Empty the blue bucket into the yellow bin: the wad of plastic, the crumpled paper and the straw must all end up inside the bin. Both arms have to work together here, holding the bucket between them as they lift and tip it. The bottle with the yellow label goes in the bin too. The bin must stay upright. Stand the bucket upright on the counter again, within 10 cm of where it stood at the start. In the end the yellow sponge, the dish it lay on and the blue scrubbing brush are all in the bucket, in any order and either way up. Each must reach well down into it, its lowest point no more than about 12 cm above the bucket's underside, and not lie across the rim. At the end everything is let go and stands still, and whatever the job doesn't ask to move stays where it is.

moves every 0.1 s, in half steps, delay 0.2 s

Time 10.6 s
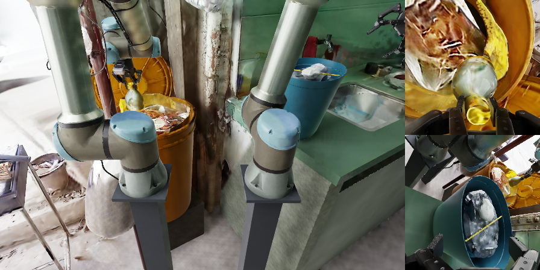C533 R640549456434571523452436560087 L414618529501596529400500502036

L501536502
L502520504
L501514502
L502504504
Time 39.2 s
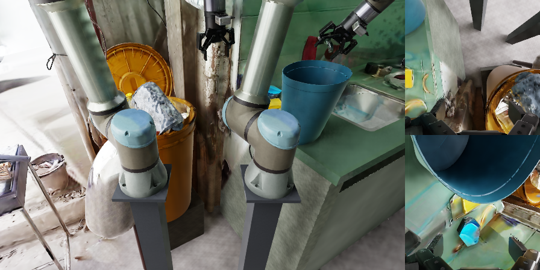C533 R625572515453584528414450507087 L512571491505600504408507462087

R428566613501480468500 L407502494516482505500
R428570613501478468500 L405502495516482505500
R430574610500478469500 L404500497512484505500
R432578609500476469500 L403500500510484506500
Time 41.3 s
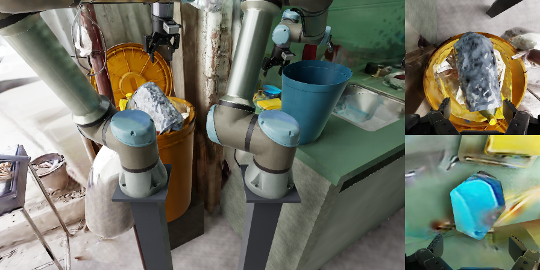C533 R594615566492597522404498471087 L457573492484597516415495447066

L421560478483572529460
L426562482486572530466
L433568487486574530481
L435572491486574530495
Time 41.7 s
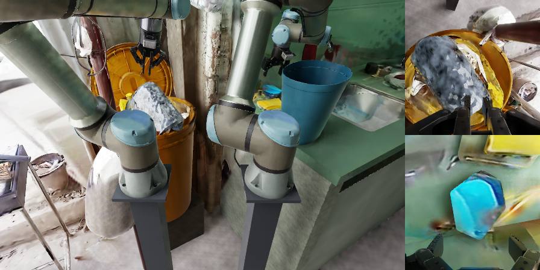C533 R594615566492597522404498471087 L442583488474595516404476488012

L439582500484572531500
L437588505486572530500
L442604518486562525500
L446614526489554522500
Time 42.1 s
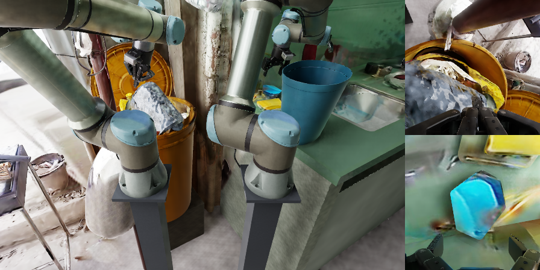C533 R594615566492597522404498471087 L431596487465591522415459534000

L452610529493530513500
L456596525498514505500
L471572526
L484560526
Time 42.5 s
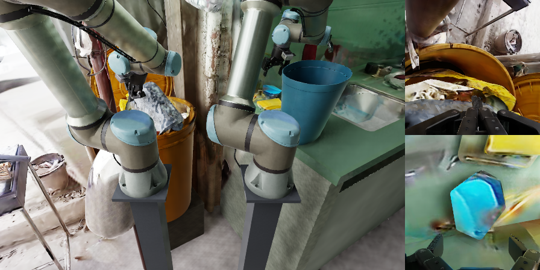C533 R594615566492597522404498471087 L421615492462588528434453559000

L507534535
L522520543
L535508547
L535508547
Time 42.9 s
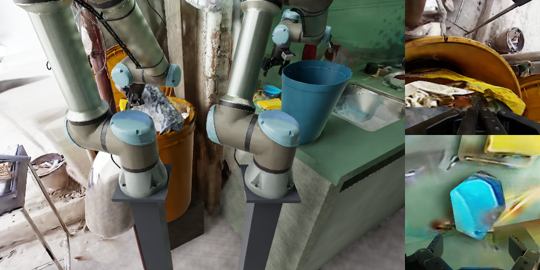C533 R594615566492597522404498471087 L419625497462588528434453559000

L535506547
L535508547
L535508547
L535508547
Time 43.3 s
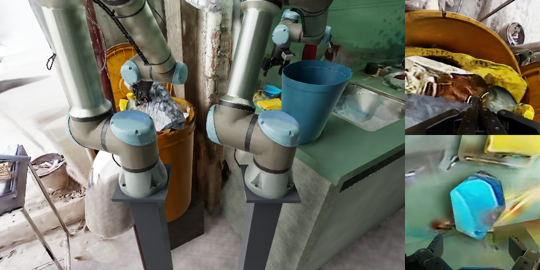C533 R594615566492597522404498471087 L426626506462588528434453559000

L531506543
L529506539
L521506528
L517504520
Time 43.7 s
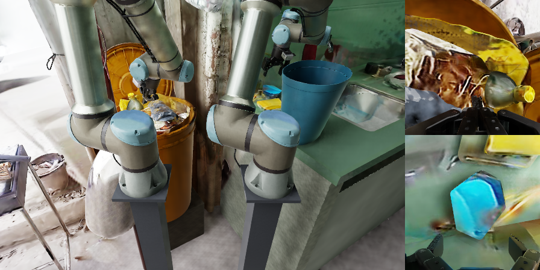C533 R594615566492597522404498471087 L432627514462588528434453559000

L508502507
L504500503
hold
hold
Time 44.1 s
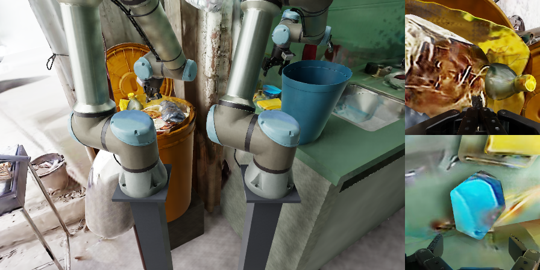C533 R594615566492597522404498471087 L434628518462588528434453559000

hold
L506488495
L512474492
L529440483500502496514
